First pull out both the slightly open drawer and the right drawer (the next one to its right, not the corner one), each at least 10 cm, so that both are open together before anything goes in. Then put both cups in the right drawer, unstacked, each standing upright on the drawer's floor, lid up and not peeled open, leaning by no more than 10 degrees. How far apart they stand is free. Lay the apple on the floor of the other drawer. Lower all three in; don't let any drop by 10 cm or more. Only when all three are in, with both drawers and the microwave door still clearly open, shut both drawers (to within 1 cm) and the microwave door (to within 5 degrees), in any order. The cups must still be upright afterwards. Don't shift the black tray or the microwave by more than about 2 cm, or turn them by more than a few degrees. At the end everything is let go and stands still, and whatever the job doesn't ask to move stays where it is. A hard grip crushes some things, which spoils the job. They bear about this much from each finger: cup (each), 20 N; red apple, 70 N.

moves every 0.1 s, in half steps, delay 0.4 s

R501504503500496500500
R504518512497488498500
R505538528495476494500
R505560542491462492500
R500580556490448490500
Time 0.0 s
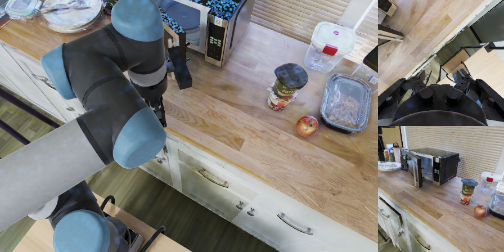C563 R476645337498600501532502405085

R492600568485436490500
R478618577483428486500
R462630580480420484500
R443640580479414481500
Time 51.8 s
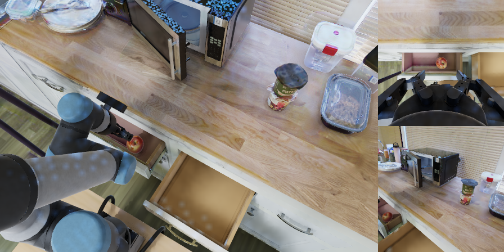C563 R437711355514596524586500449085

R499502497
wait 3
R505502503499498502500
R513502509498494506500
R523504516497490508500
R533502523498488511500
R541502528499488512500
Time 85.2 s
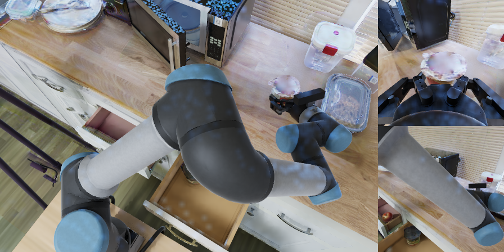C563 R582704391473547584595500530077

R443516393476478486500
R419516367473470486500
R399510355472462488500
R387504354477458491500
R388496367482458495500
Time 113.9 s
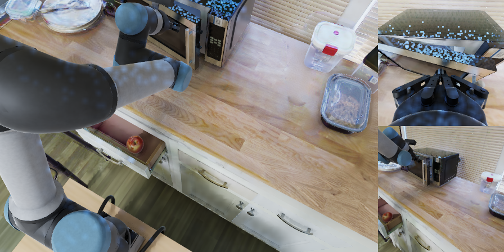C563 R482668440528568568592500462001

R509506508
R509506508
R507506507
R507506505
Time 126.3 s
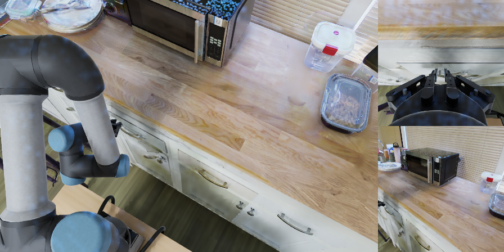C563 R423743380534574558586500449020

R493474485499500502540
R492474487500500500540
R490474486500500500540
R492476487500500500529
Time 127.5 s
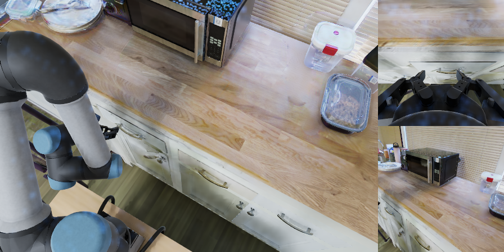C563 R420731373534574558586500449085

hold
hold
hold
hold
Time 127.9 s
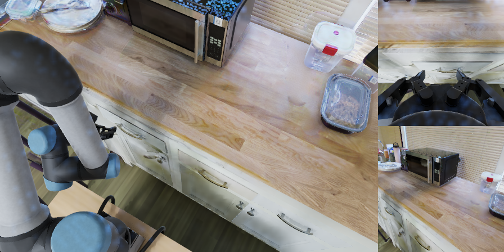C563 R419728372534574558586500449085

hold
hold
hold
hold
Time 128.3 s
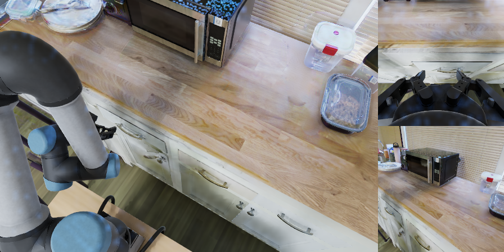C563 R419728372534574558586500449085

hold
hold
hold
hold
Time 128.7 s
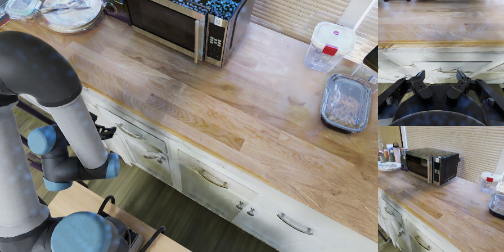C563 R418728372534574558586500449085

hold
hold
hold
hold
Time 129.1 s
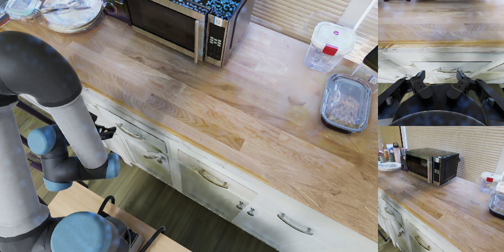C563 R418728372534574558586500449085

done
